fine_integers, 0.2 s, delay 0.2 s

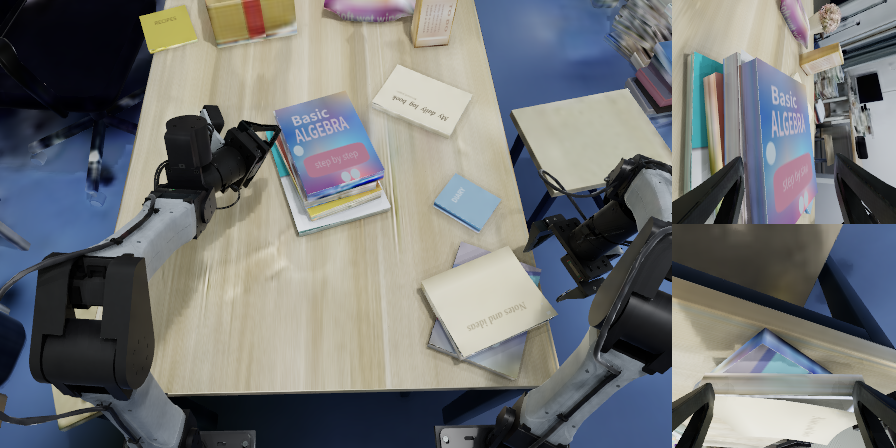R 281 -361 55, -11 33 -94, -93 -38 -3, 97. L 495 128 159, 74 -54 -40, 11 -49 87, 64. Camera -35 9 842, 47 0 -88, -2 -100 -1
28111,-36073,5541,-24059,16094,4095,9732,49491,12761,15852,19811,6172,8144,6367

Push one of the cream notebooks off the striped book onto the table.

27186,-34532,4057,-23850,16186,4622,9820,49492,12760,15852,19819,6181,8127,6414
